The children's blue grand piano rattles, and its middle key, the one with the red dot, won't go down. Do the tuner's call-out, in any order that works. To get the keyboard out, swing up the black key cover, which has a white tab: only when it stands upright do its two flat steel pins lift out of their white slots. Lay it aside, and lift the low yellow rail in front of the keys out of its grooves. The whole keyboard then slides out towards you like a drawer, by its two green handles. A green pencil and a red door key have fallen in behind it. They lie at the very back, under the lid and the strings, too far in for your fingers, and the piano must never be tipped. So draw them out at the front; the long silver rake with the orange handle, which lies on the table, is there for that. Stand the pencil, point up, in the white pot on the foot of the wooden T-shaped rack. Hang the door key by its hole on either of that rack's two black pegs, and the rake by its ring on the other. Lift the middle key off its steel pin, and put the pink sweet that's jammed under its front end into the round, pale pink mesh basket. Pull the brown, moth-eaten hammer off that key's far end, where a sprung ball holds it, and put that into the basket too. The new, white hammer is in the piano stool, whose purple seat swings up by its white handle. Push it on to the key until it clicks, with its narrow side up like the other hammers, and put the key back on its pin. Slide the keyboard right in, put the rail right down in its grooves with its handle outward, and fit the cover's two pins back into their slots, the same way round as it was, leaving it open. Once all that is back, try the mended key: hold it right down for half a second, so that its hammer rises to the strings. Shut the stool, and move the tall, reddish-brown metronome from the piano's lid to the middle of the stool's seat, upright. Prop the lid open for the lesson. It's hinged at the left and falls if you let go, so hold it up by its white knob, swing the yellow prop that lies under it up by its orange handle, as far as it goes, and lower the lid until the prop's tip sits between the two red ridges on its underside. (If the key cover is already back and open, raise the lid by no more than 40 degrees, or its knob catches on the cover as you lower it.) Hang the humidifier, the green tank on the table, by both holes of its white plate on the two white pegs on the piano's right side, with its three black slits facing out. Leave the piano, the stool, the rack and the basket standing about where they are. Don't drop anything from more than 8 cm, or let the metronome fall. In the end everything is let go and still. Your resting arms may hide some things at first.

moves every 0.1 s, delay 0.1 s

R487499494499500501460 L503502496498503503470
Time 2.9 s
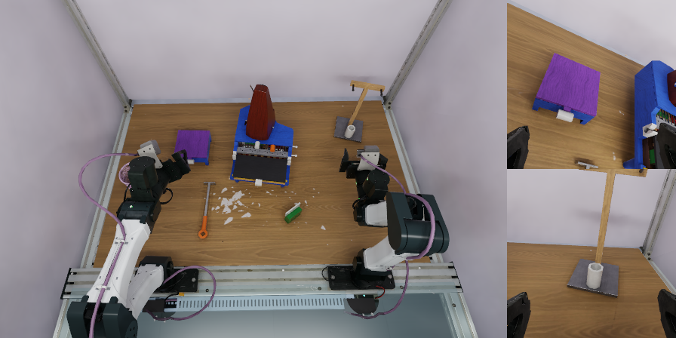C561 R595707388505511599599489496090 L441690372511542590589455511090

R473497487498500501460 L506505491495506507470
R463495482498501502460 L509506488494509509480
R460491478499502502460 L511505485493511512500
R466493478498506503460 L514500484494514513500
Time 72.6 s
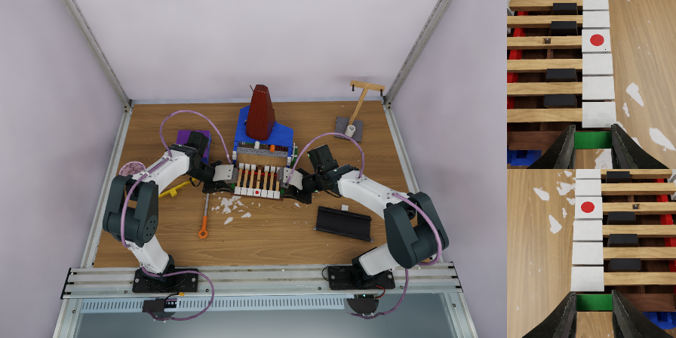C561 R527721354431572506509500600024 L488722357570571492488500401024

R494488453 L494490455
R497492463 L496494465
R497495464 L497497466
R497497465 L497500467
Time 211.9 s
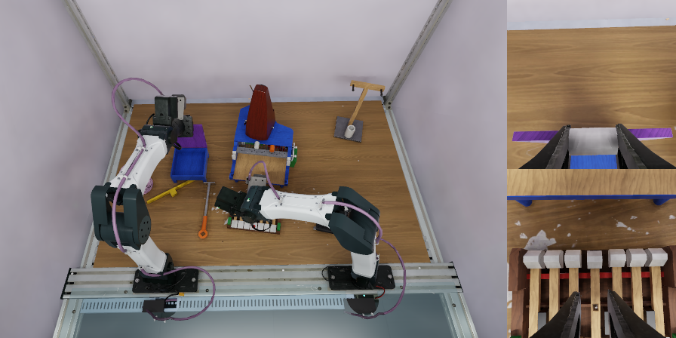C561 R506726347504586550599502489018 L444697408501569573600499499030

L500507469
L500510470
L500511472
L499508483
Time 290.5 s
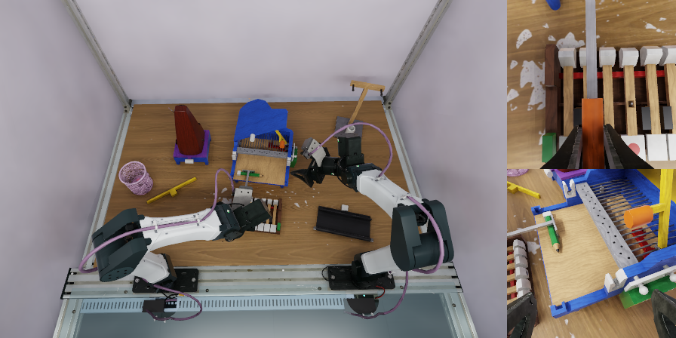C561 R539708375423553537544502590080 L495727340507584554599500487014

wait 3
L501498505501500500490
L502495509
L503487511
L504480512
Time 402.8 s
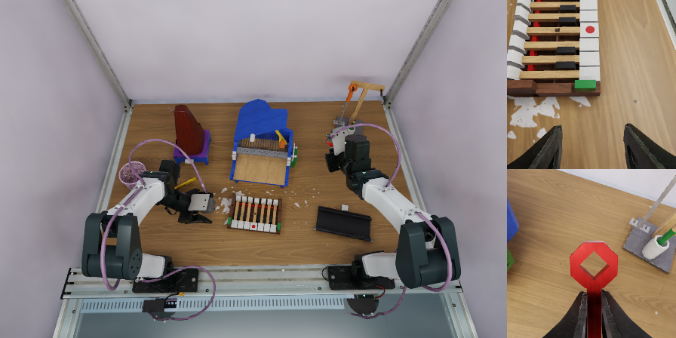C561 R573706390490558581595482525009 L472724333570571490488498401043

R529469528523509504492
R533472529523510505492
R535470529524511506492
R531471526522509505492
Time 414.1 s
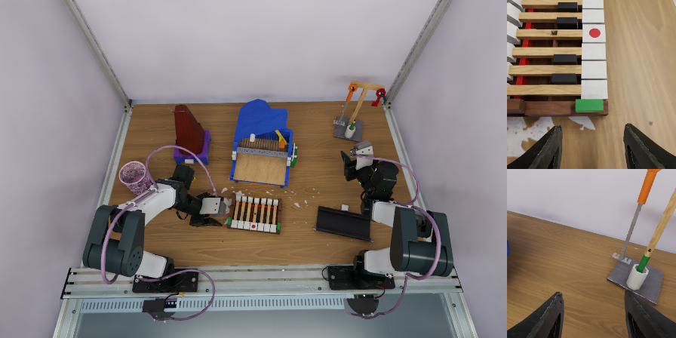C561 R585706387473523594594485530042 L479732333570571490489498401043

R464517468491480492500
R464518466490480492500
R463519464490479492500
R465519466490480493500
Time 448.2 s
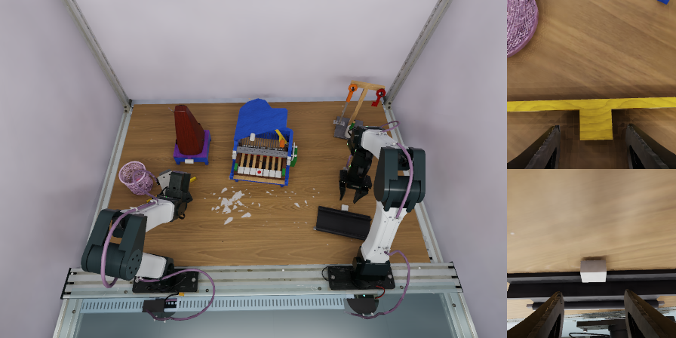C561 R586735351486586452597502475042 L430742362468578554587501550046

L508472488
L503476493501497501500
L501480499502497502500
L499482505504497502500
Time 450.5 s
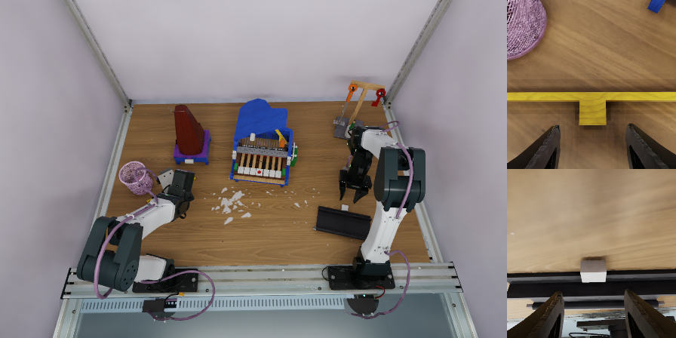C561 R586735351486586452597502475042 L431738362465577553585502553046

L498514505500503498500
L498515504500503498500
L498516502499503498500
L498516502499503498500
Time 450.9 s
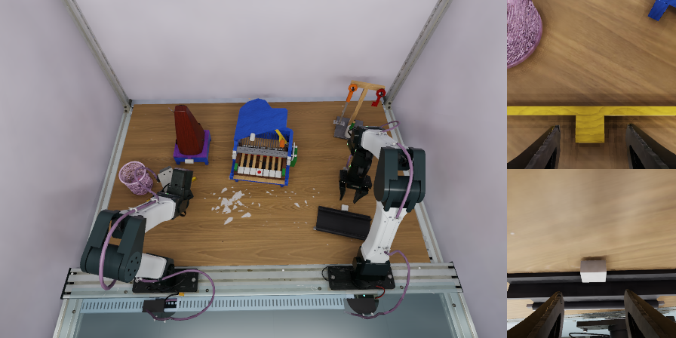C561 R586735351486586452597502475042 L430739365465576555585501553046

L499513499499502498500
L500512497499502498500
L500510496498502498500
L500510495498502498500
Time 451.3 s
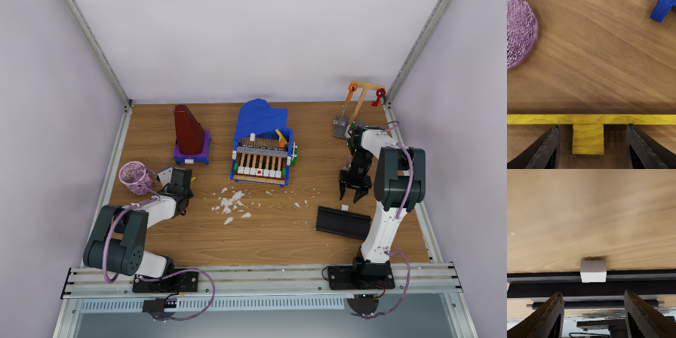C561 R586735351486586452597502475042 L430741366465576555585501552046

L500510495498503498500
L500510495498503498500
L500509495498502499500
L501507496
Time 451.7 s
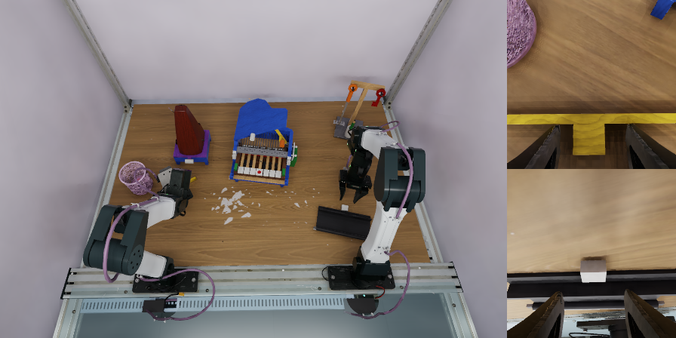C561 R586735351486586452597502475042 L429742366467577555586501552046

L501503498
hold
hold
hold
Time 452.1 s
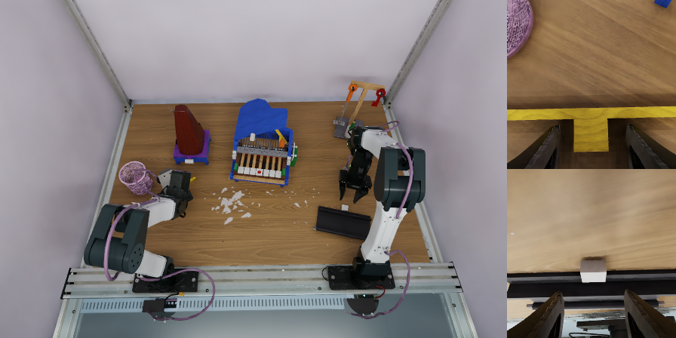C561 R586735351486586452597502475042 L430743365468577554586501551046

hold
L500499500500500500460
L500499500500500500460
L500499500500500500469
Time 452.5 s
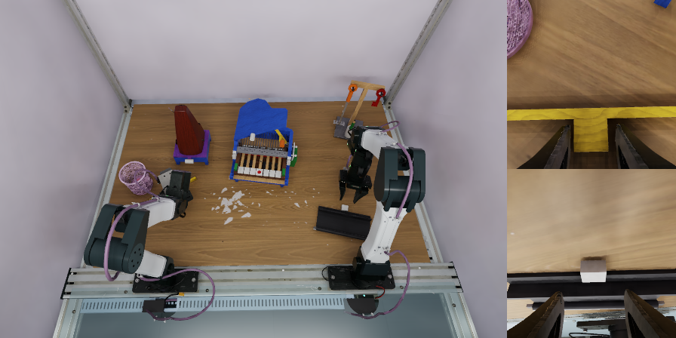C561 R586735351486586452597501475042 L430743365468577554586501551026

L500499500500500500480
L500499500500500500480
L500499500500500500480
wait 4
L500485500
L501471499
L514458495500503500490
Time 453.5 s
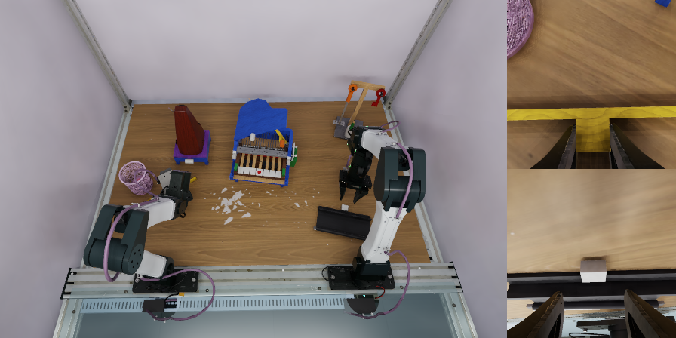C561 R586735351486586452597501475042 L430743364468578554586501551021

L528451494501506500490
L543454487499510500490
L548460479497511501490
L542467479496508503490
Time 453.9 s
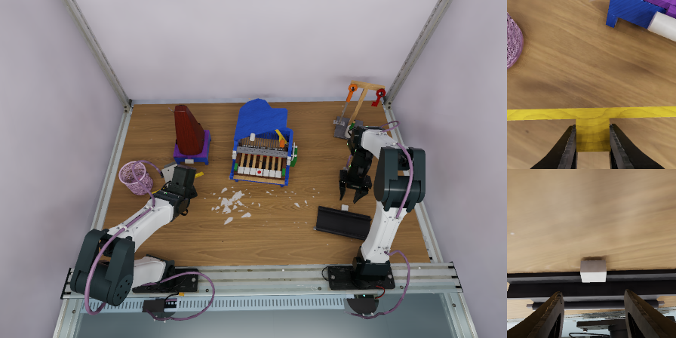C561 R586735351486586452597501475042 L438730364474576559590497543021

L536471482497506503490
L530475486498504504490
L531477489499504503490
L534478492500505503490
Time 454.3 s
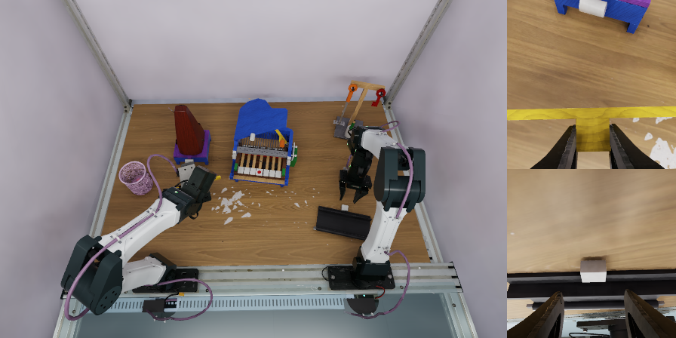C561 R586735351486586452597501475042 L455721358483578560596499529021

L536479495501505503490
L538483498501506503490
L539486500501506503490
L540486502502506502490
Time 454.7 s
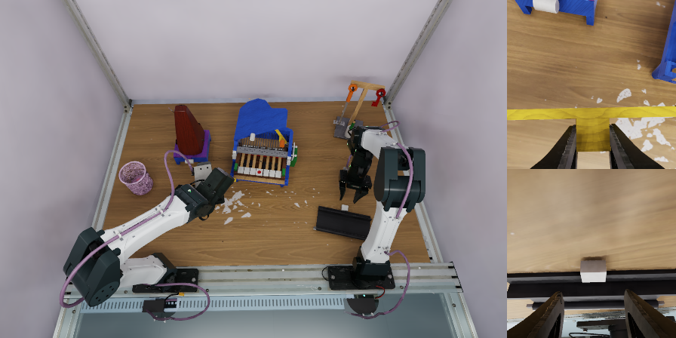C561 R586735351486586452597501475042 L468716356489579561598499518021

L543489506502507502490
L544492508503508502490
L545494510503508502490
L546498512503509501490
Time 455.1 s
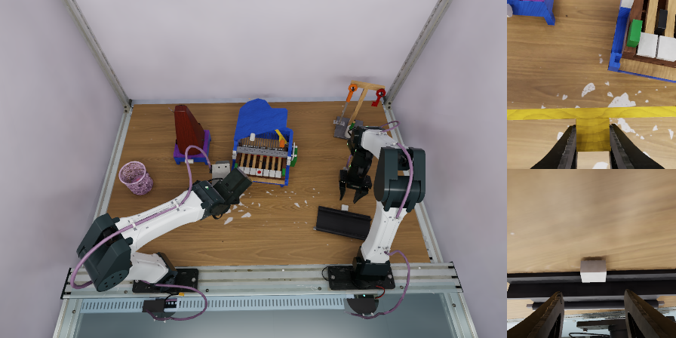C561 R586735351486586452597501475042 L481715356495580560600501508021

L549499516504509500490
L548499518504509499490
L539498515504508498490
L536498513504507497490
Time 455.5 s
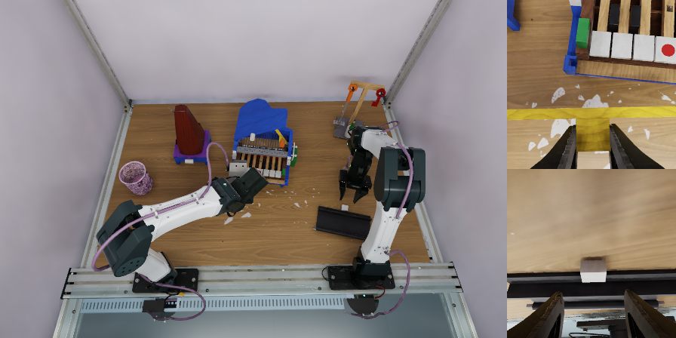C561 R586735351486586452597501475042 L492717358498580560600503499021

L533497512504507497490
L534498512503507497490
L532499511503506497490
L528498509502505497490
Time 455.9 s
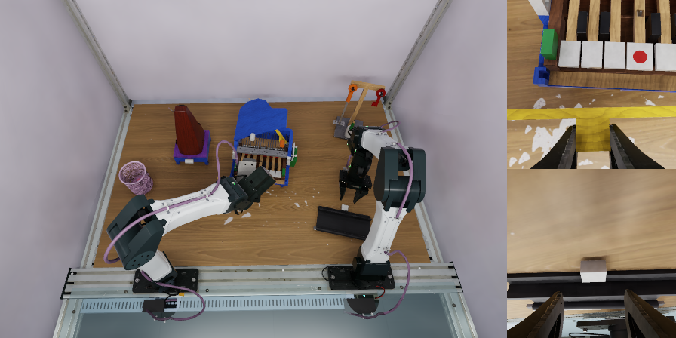C561 R586735351486586452597501475042 L498719361501579561600504493021

L526497508502504497490
L525496508502504497490
L524497507502504497490
L523497507502504497490
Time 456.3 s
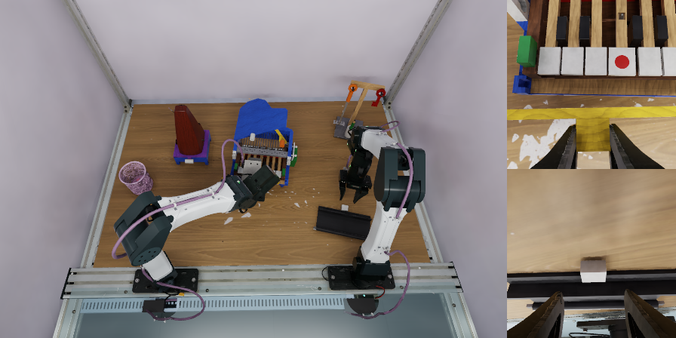C561 R586735351486586452597501475042 L502720362503579561599503491021

L522497507502504497490
L520496506503503497490
L517495505503503497490
L515495504503502497490
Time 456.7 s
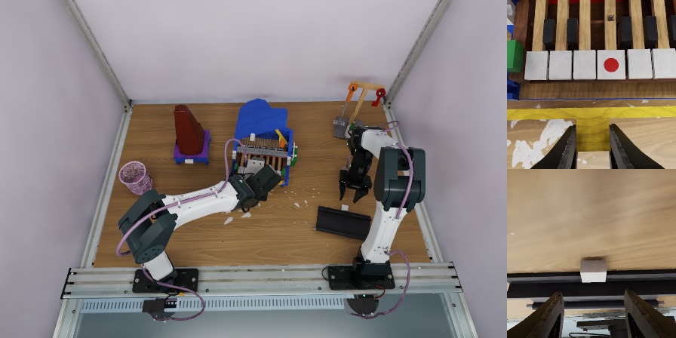C561 R586735351486586452597501475042 L504721363504579561599503488021

L514495504502501497490
L513495504502501497490
L513495504502501498490
L512496504502501498490
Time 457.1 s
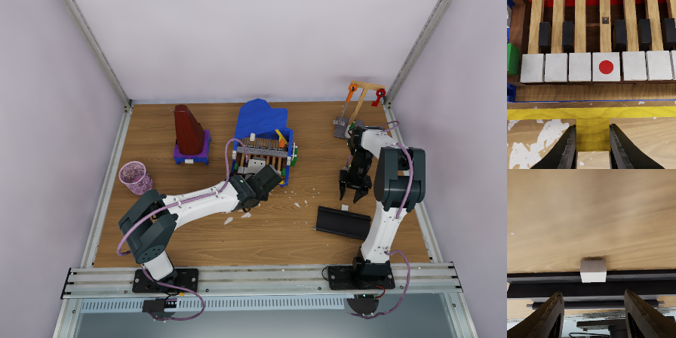C561 R586735351486586452597501475042 L505720363506579561599503487021

L508497503
L503498502
hold
hold
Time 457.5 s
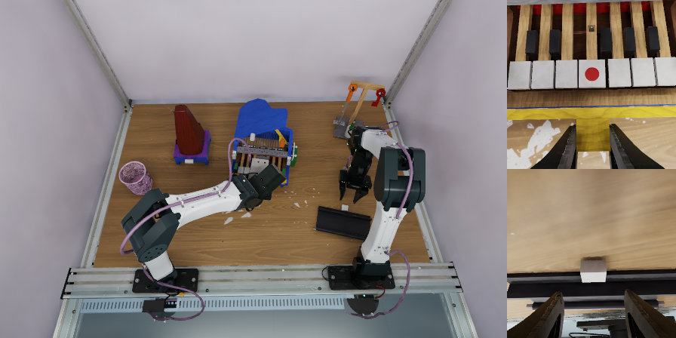C561 R586735351486586452597501475042 L508720364508578562599501487021

hold
L499505502499500500490
L499509504
L499510504
L498512505498500499490
L498512505
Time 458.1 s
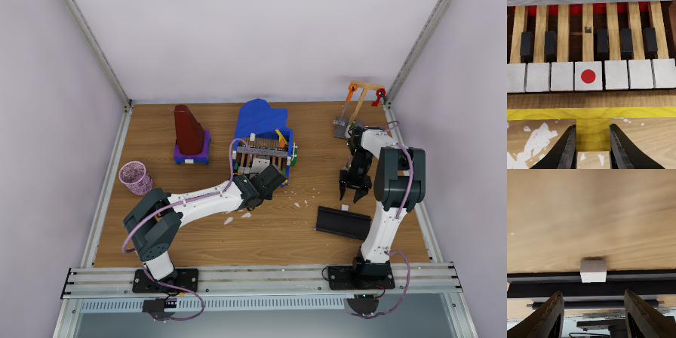C561 R586735351486586452597501475042 L509720365508578563599501486021

L497513505
L496515507
L496514507497499501490
L495512506497499501490
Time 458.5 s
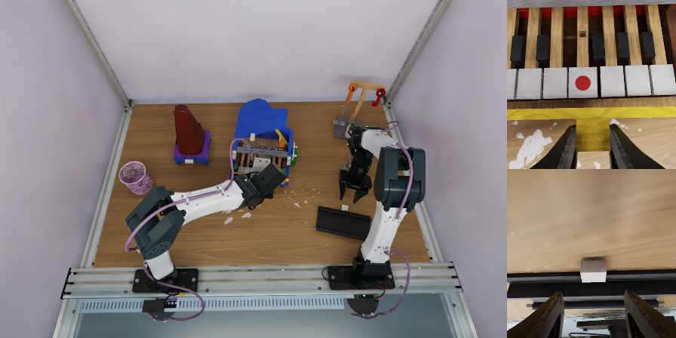C561 R586735351486586452597501475042 L510722366510577562599499486021

L495509504
L496504503
L497502502
L497502502
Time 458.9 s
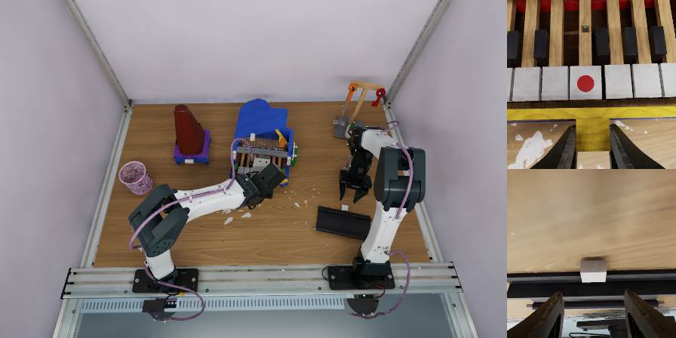C561 R586735351486586452597501475042 L509724367508579561599500486021

L496502502
L497502502
L497501501
hold
hold
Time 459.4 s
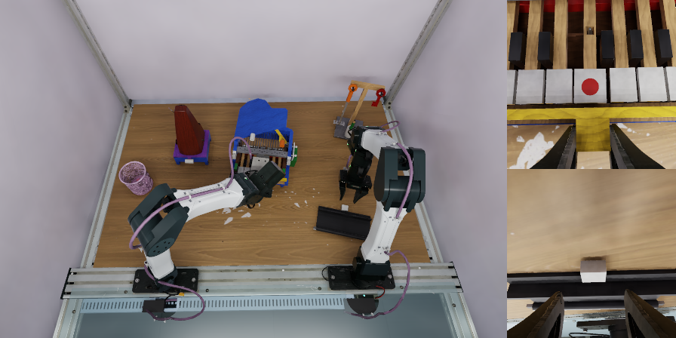C561 R586735351486586452597501475042 L509724368509579561599500487021

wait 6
L499502500
L499504500
L499505501
L498507502
L498507501
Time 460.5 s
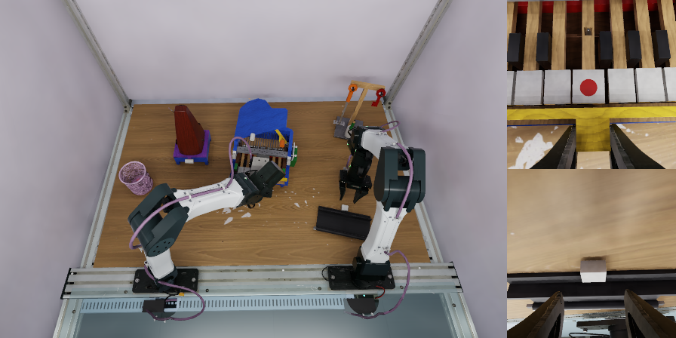C561 R586735351486586452597501475042 L509724368509579561599499486021

L497508499
L497509498
L497509497
L497509497
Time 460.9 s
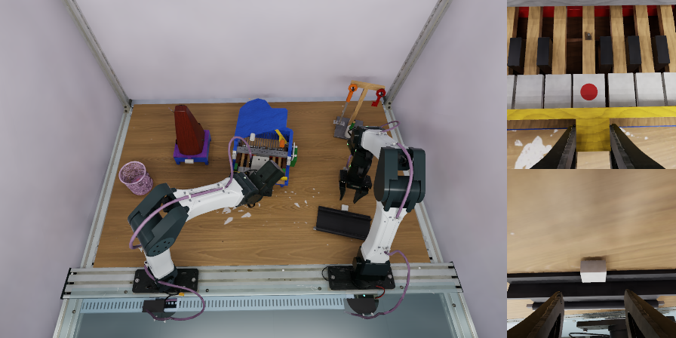C561 R586735351486586452597501475042 L509724369510578562599498487021

L497509497
L497508497
L499506499
L500504500
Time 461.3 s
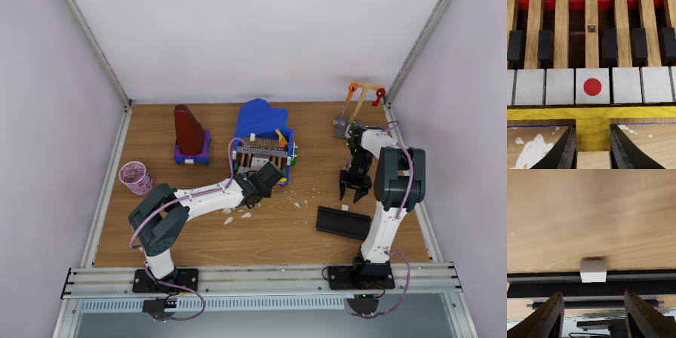C561 R586735351486586452597501475042 L508726368509579561599499487021

L501502501
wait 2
L500504500
L500506500
L500509500500499501490
L501511500
L500510500
L500507501
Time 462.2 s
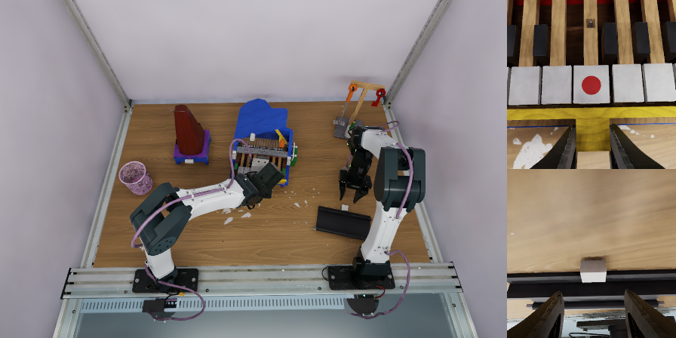C561 R586735351486586452597501475042 L508727368508579561599500486021

L499503500
L499503500
L499503500
L499503500
L499503500
L499503500
L499503500
L499503500
L499503500
L499503500
L499503500
L499503500501500501519
L499503500501500501519
L499503500501500501518
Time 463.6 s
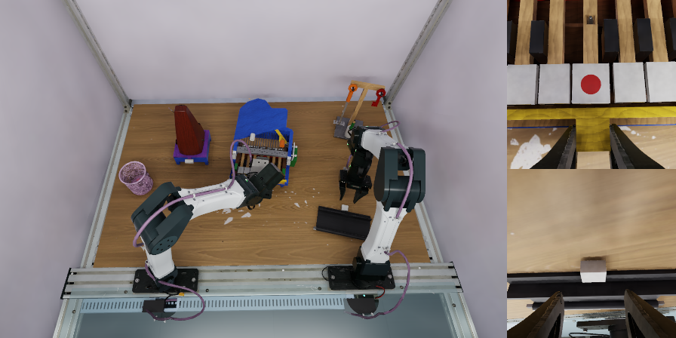C561 R586735351486586452597501475042 L509728368508579560599500487030

hold
L500497501
L500497501
L500497501
L500497501
L500497501
L500497501
L500497502
L500497502
L500497502
L500497501
L500497502
L500497502
L499497502
L500497502
L500497501
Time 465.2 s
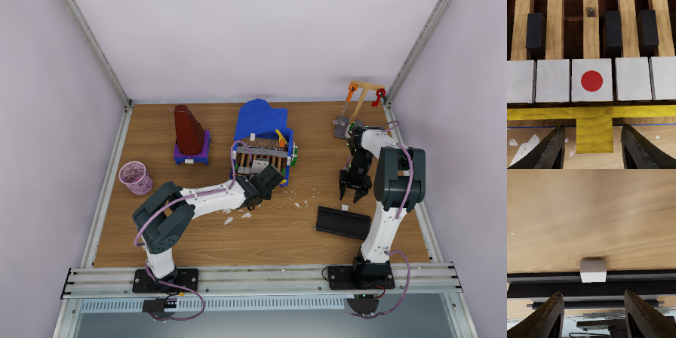C561 R586735351486586452597501475042 L508730368508579560599501486039

L500497501
R499507497500499500500 L499489494
R499512495501498500500 L498482489
R499517493 L497477485
R500515494 L498478485
R500513497501498500500 L498478484
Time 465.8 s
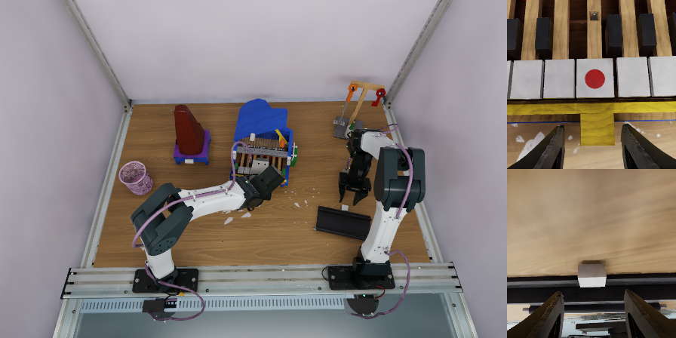C561 R586738350486586451597501475042 L508727367506578562599502487039

R499511499 L497482485
R499511497 L498484485
R499511496 L499484485
R499510496 L499483487
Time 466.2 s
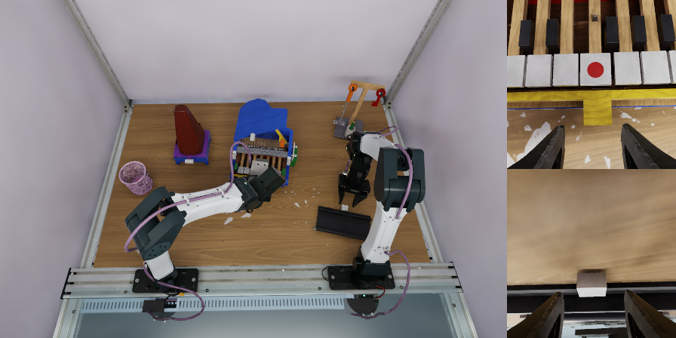C561 R586739349486586452597502475042 L507724364506578562599503487039

R499510496 L500483488
R498510495 L500482488
R498510496 L501482489
R499508497 L502484491
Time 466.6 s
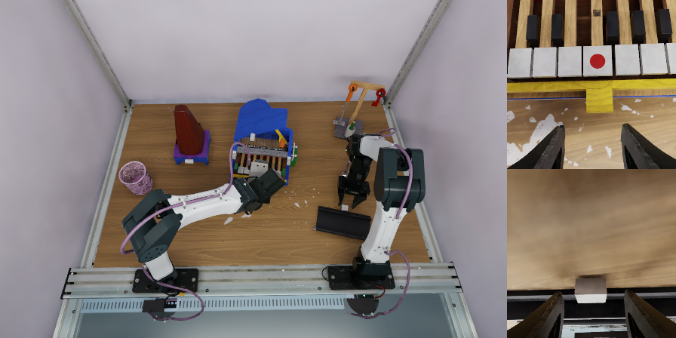C561 R586741349486586452597502475042 L506722362505578562599504487039

R499507498 L502485493498500497500
R499506497 L502487494498500497500
R499505497 L503488494499500497500
R499505497 L503488495499500497500
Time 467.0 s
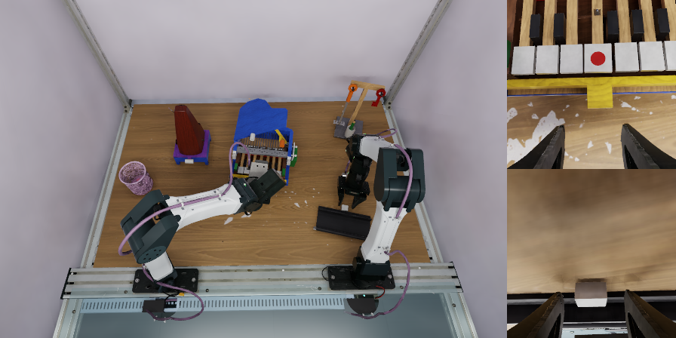C561 R586742349486587452597502475042 L506721361505579562599504487039

R499504497 L503488495499500497500
R499503499 L503489496
R499502499 L502493496
L501499497
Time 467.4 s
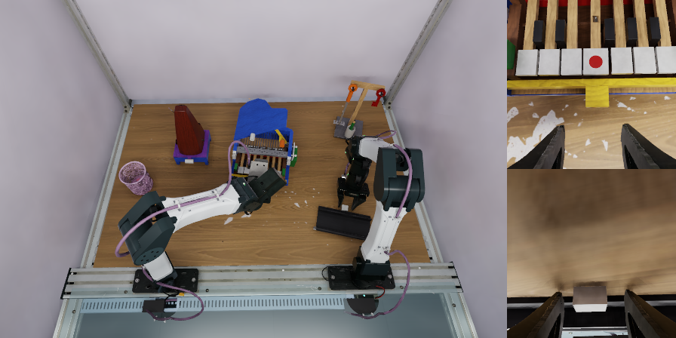C561 R586743348487586452597502476042 L507718361506578562599502488039

L501503497
L501504498
L502503498
L502503499
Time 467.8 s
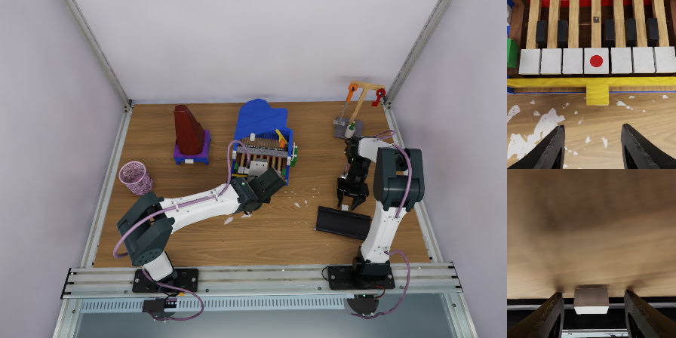C561 R586743348487587452597502477042 L506717360506578562599502488039

L502503500
L501502500
L501502500
hold
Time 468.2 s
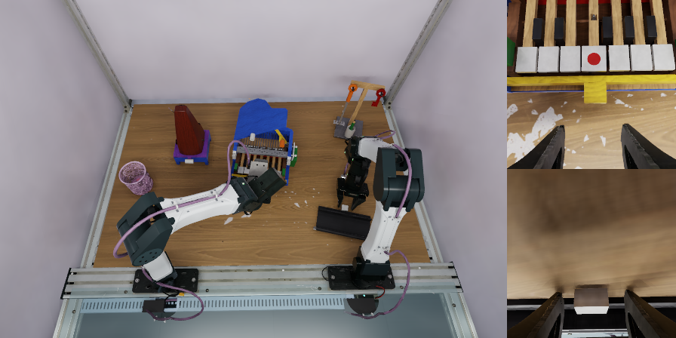C561 R586743348487587452597502477042 L507718360507579561599501487039

hold
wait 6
R500499500500500500460
R500499500500500500460
R500499500500500500474
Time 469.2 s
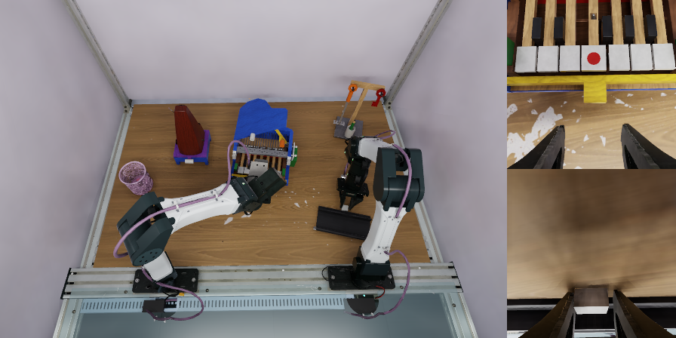C561 R586743348487587452597502477024 L507718360507579561599501487039

R500499500500500500480
R500499500500500500480
R500499500500500500480
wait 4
R500484500 L495497505504505497540
R500469500 L489494509508510494540
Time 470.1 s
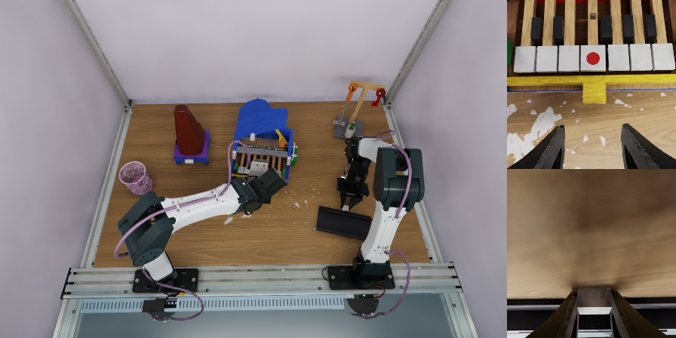C561 R586743348487587452597502477021 L507718360507579561599501487046

R499468500 L487495508508510494527
R492459506506500499490 L485489510509511493500
R484455509511499498490 L491483514511512491500
R479453510513499498490 L491487512511513491500
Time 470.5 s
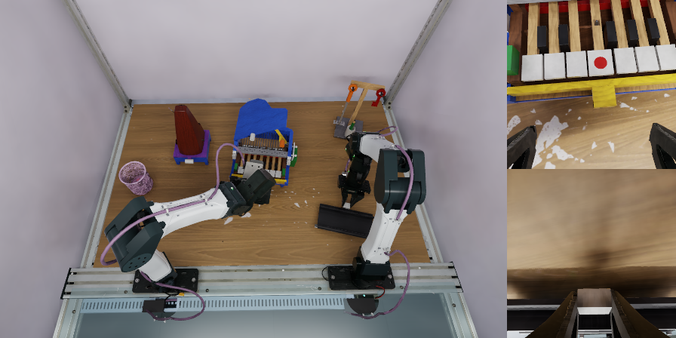C561 R585737348488587452598502478021 L504718361516574565598498479079

R475451514516501497490 L489488512511514492500
R474453515517503497490 L491487511512514491500
R472455516518504497490 L492485511513515490500
R479466512513504498490 L495487508510512492500
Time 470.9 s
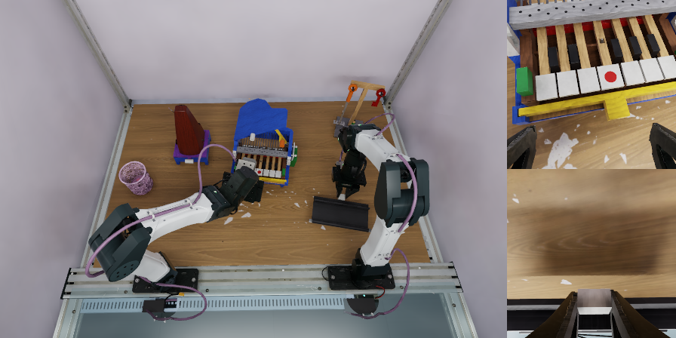C561 R579726351492593464598502483021 L500716364526568569595494470079

R478466513515504497490 L496486508511513492500
R478466515516505497490 L496485509511514491500
R474462518519504496490 L491487508512515491500
R470457522523503497490 L489485509513516490500
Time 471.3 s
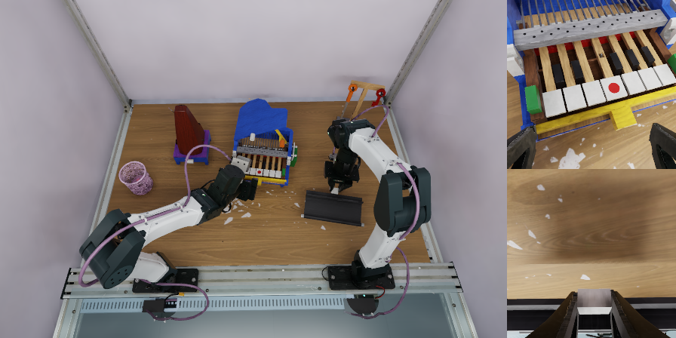C561 R570718354495597477599501484021 L497715367538560571591491459079

R470456523524504497490 L492482509515517489500
R473461522523504497490 L495482507514517490500
R472463524524505497490 L495481506515518490500
R470463527526505497490 L495479505516519489500
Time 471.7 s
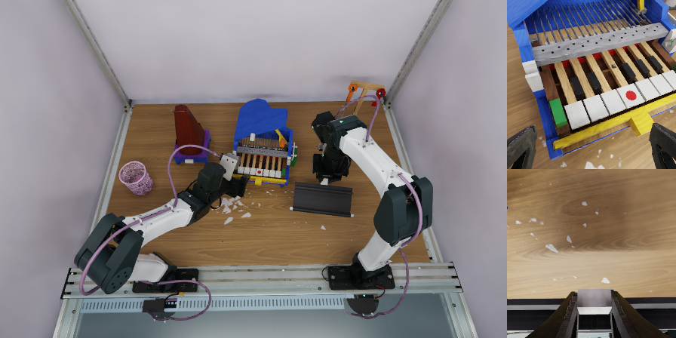C561 R560708358499600494599500487022 L492713371549551571586488450079

R473465528526505498490 L496481503515518490500
R470462531529505498490 L495482503515518490500
R469461533530505499490 L496483502515519490500
R472462532529505500490 L496488501513518492500
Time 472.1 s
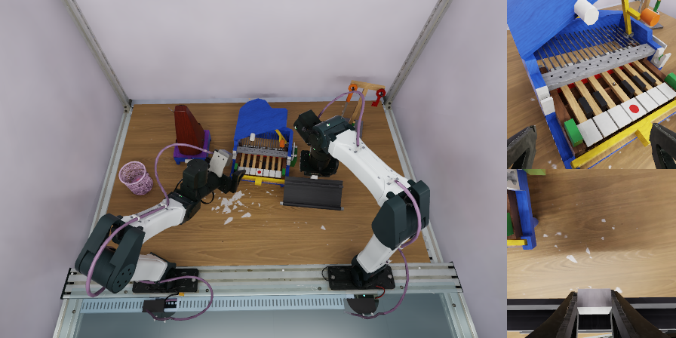C561 R552702361504599509599497489022 L489709374561538570578487439079

R469462534530504500490 L494489500513518492500
R468463536531504500490 L495487499515520491500
R471466534529504500490 L495488497513518492500
R466468536530504500490 L492489497514518492500
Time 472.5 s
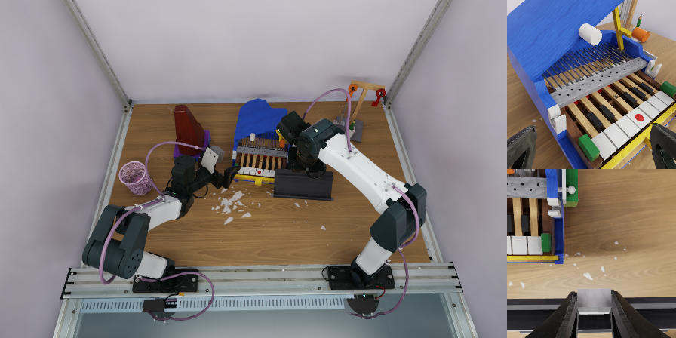C561 R544696364507596526599495491022 L487707377570528566571488430079

R464471539531505500490 L492486496516520491500
R469475536527505501490 L494486496514517492500
R465474537530504501490 L491486497515518492500
R463472539533504501490 L492478498518520491500
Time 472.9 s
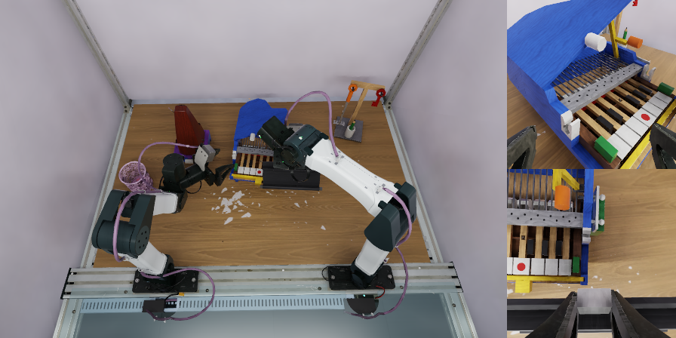C561 R533692369510588546599492493022 L482707380579516559560489421079

R469472536530504502490 L493478499517517492500
R465472536530504503490 L494480498513513494500
R468471535529504504490 L500480492510509496500
R468470534530504504490 L502483492507507498500
